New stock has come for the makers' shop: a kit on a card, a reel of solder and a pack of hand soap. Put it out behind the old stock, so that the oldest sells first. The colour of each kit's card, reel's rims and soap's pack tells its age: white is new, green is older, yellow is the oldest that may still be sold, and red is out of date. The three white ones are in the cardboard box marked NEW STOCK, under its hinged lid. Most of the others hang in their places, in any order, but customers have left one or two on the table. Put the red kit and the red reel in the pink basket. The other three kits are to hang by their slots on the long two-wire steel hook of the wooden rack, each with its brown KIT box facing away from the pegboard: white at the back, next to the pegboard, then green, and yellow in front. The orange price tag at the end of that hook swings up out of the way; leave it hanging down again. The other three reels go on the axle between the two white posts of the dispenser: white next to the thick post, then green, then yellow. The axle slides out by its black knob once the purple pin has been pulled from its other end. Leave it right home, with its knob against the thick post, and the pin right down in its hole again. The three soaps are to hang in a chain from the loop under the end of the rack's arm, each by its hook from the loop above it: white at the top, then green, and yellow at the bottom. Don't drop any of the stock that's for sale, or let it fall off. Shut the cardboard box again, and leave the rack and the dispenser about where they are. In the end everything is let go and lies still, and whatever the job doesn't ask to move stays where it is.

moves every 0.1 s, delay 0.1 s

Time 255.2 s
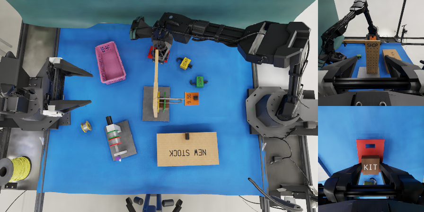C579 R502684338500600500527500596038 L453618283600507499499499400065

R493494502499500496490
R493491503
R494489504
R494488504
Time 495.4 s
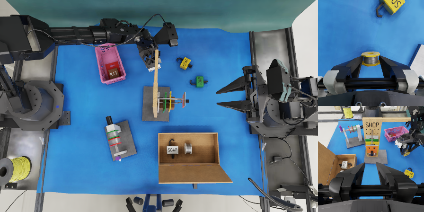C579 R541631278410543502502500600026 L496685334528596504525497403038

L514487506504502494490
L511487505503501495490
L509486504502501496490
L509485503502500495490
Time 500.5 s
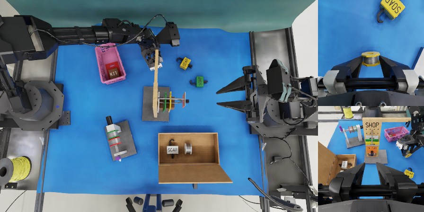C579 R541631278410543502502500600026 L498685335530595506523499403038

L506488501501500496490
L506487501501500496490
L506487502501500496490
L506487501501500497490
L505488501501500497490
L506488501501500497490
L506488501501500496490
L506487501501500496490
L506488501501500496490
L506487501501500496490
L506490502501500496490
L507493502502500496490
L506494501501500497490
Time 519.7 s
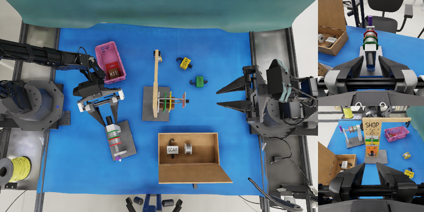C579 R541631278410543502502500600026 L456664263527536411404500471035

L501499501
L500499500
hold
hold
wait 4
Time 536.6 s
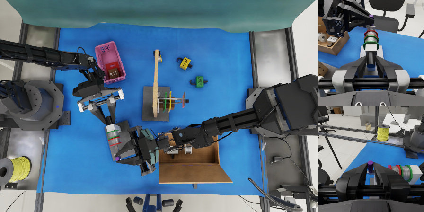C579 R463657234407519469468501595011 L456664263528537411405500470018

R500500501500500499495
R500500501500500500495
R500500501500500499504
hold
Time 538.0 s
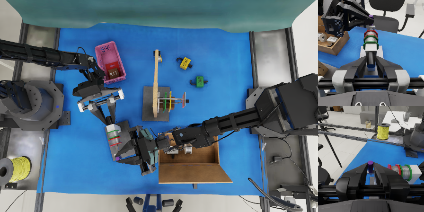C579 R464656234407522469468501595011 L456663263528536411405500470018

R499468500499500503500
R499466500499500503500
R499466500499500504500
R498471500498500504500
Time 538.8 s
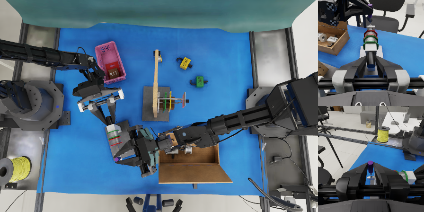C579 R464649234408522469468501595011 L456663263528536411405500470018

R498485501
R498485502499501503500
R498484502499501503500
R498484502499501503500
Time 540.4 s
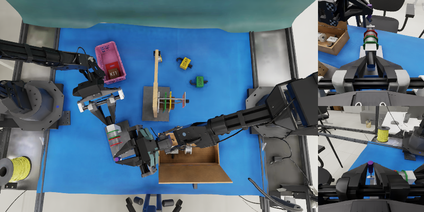C579 R464650234408523469468500595011 L456664263528537411405500470018

R498484501498501503500
R498484501499500503500
R498484500499500503500
R498484501499500503500
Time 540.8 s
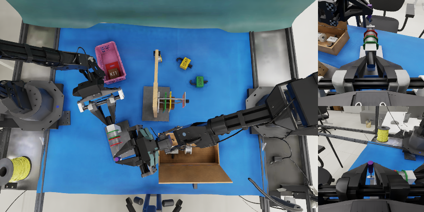C579 R464650234408523469468500595011 L456664263528537411405500470018

R498483501498501503500
R498484501498501503500
R498483501499501504500
R498484501499500503500
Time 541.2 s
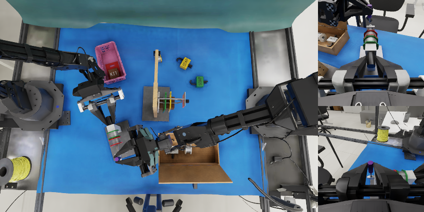C579 R464650234408523469468501595011 L456664263528537411405500470018

R498484500499500503500
R498484500499500503500
R498484501499500503500
R498483501499500504500
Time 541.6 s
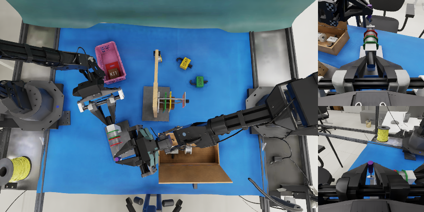C579 R464650234408523469468500595011 L456664263528537411405500470018

R498483501498501504500
R498484502498501503500
R498485501499500503500
R498484501499500503500
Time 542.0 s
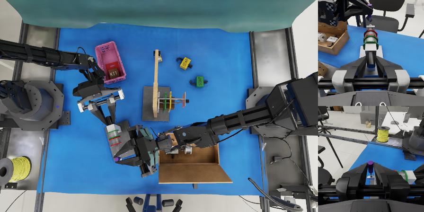C579 R464650234408522468468501595011 L456664263528537411405500470018

R498485501499501503500
R498484502499501503500
R498485501499500503500
R498485501499500503500
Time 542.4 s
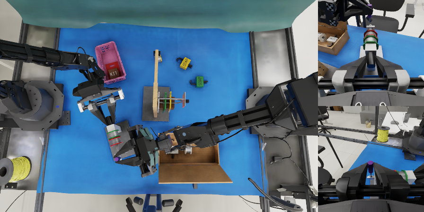C579 R464650234408522469468501595011 L456664263528537411405500470018

R498484501499500503500
R498484502499501503500
R498483502498501503500
R512484506503500499500
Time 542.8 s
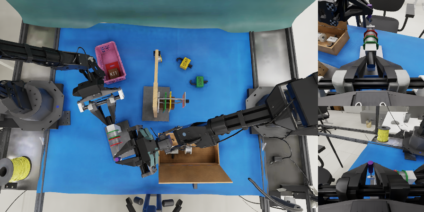C579 R464650234408523469468501595011 L456664263528537411405500470018

R527486511507500494500
R531488513508500493500
R534497514509500491500
R537502515511501489500
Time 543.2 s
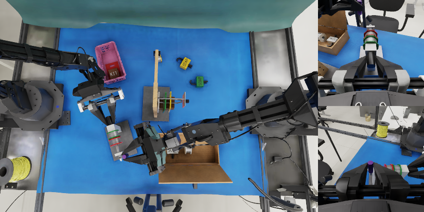C579 R473648237410533471467495594011 L456664263528537411405500470018

R532503514509501490500
R533506512509501489500
R536511512510500487500
R528509509507500489500
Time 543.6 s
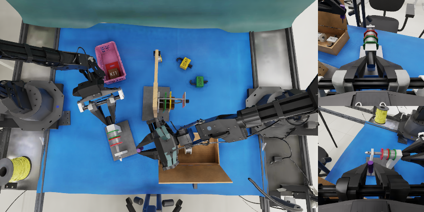C579 R485651242416549477467488594011 L456664263528537411405500470018

R529512508508500488500
R532515509509500486500
R527512507507500489500
R529513507507499488500
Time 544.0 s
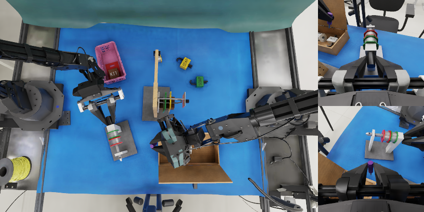C579 R494656245424563483465483592011 L456664263528537411405500470018

R533516508508499486500
R527512506506499489500
R528512507506499490500
R532515510507498488500
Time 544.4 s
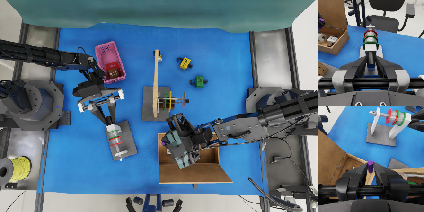C579 R503660247434574487461481590011 L456664263528537411405500470018

R528513510507498489500
R529514512507498488500
R532515515507498487500
R529514514506498489500
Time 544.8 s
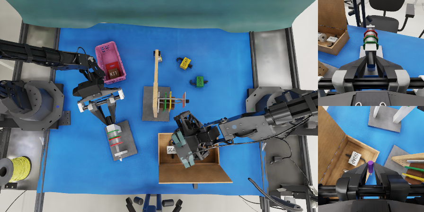C579 R514665251446584493456479587011 L456664263528537411405500470018

R530514516506498488500
R533516519506497486500
R528514518505499488500
R529514520505499487500
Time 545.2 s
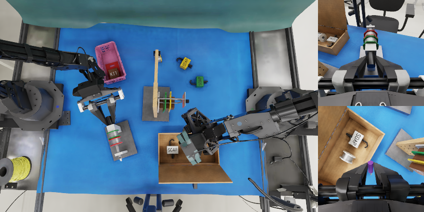C579 R523669256458591497449479583011 L456664263528537411405500470018

R532516521505497484500
R527514518504498487500
R528514519503499486500
R532516520504497484500
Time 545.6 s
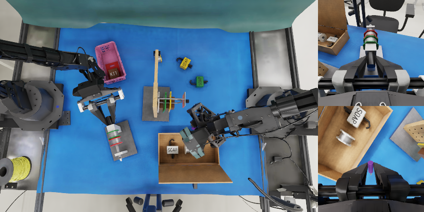C579 R532673261472596501443483580011 L456664263528537411405500470018

R525513516503498487500
R526513517503498486500
R531516519503497483500
R536519523504497481500
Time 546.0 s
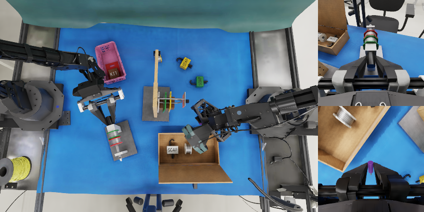C579 R540676267487599504437488576011 L456664263528537411405500470018

R533517521504497482500
R529515518503498484500
R520511512502499489500
R518509511502499491500
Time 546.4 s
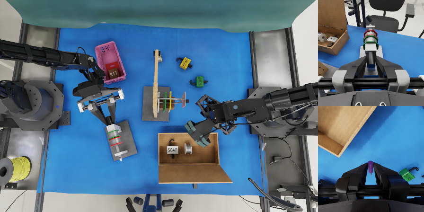C579 R548680273502600507433496574011 L456664263528537411405500470018

R517509510502499491500
R517509511502499491500
R516508510502499492500
R515507509502499492500
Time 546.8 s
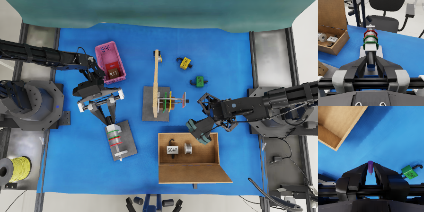C579 R552681275508599510431498573011 L456664263528537411405500470018

R514507508501499492500
R514508507501499492500
R515507508501500493500
R512506506501500494500
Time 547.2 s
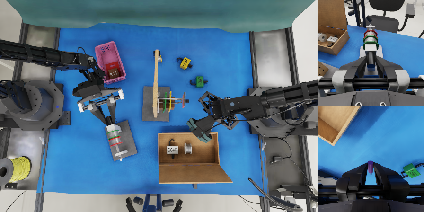C579 R554682277513599511430501572011 L456664263528537411405500470018

R510506504501500495500
R509505503501500496500
R508505503500501496500
R508504502500501496500
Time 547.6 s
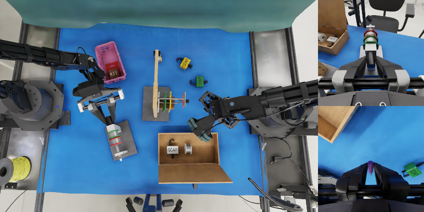C579 R555682278514598512430501571011 L456664263528537411405500470018

R507504502500500497500
R507504502500500497500
R507504501500501497500
R507504502500501497500
R507504502500500497500
R507504502500500496500
R507504502500500497500
R507504502500501497500
R507504502500501497500
R507504502500501497500
R507504502500501497500
R507504502500501497500
R507504501500501497500
R507504502500501497500
R507504501500501497500
R508504502500500497500
R507504502500500497500
R507504502500501497500
R507504502500501497500
R507504502500501497500
R506503501500501497500
R509505503500501497500
R512507504500500497500
R514508504500501497500
R510506503
R507503503
R504501502
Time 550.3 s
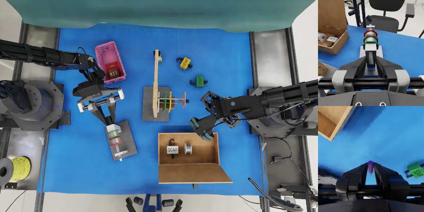C579 R557684278515598512430502572011 L456664263528537411405500470018

R502499501
R499498500
hold
hold
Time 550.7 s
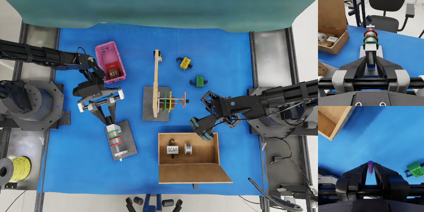C579 R557683278515598512430502572011 L456664263528537411405500470018

hold
hold
hold
R501504500
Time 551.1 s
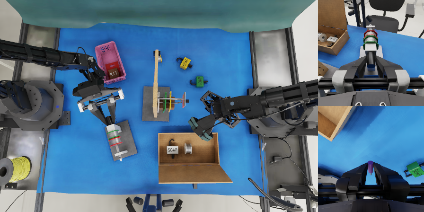C579 R556683278516598512431503572011 L456664263528537411405500470018

R501507500
R501506500
R501507500
R502509501
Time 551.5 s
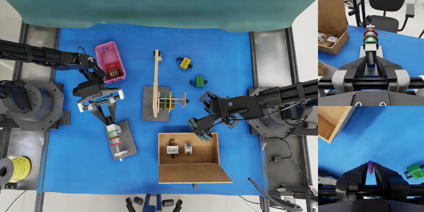C579 R556685278516598512431503572011 L456664263528537411405500470018

R503508501
R504508501
R505509501
R506509501
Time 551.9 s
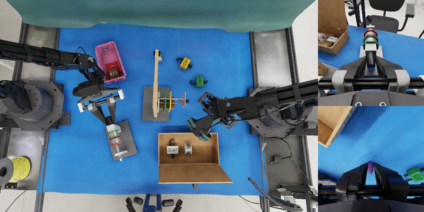C579 R555687278515598511430503572011 L456664263528537411405500470018

R506509501
R507510502
R507509502
R507509502
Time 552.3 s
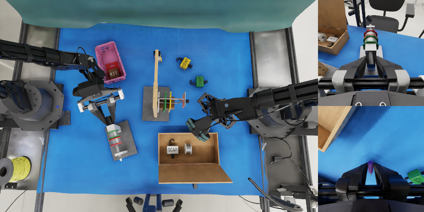C579 R555689277515598511430503572011 L456664263528537411405500470018

R507510502
R507509502
R508509502
R500500500500500500500
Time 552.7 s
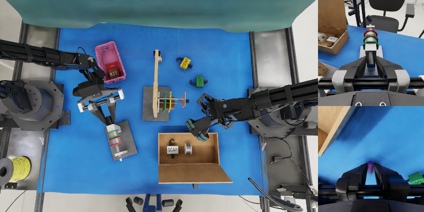C579 R555691277515598511430503572011 L456664263528537411405500470018

R500500500
R501500500
hold
R501500500500500500521
R502500500500500500521
R501500500500500500514
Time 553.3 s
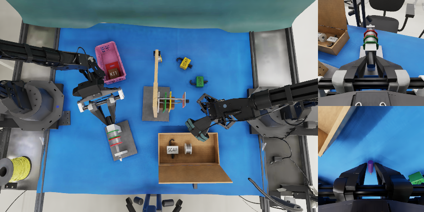C579 R555690277515598511430503572029 L456664263528537411405500470018

hold
hold
hold
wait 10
R497486498500498500525
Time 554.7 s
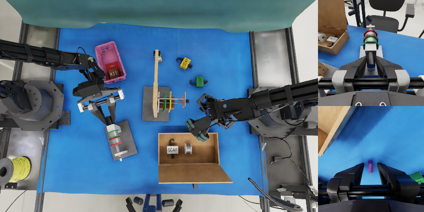C579 R555690277515598511430503572030 L456664263528537411405500470018

R493471496500497500525
R484470490501489500514
R475477484501482501500
R474483479501477502500
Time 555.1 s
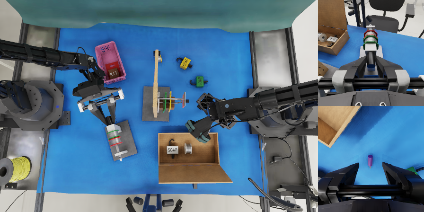C579 R551683276515598514423503564055 L456664263528537411405500470018

R476486478502477502500
R476484476502477502500
R475481474501476502500
R471479475500478503500
